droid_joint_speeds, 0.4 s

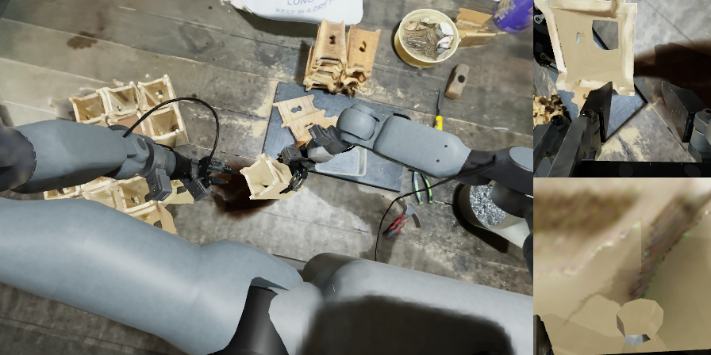R joints -5 82 -68 68 41 -12 -55, 256 225 223, -53 60 -60, 84 48 -25, 80. L joints 91 27 11 -106 32 -32 -28, 231 341 297, 15 -65 -75, -59 54 -59, 43. Camera 86 226 1069, 21 2 -98, 21 -98 3

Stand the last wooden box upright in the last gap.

[0.00, 0.08, 0.01, -0.10, 0.01, 0.03, -0.05, 0.61, 0.14, 0.05, -0.06, -0.03, -0.03, 0.04, -0.09, 0.56]
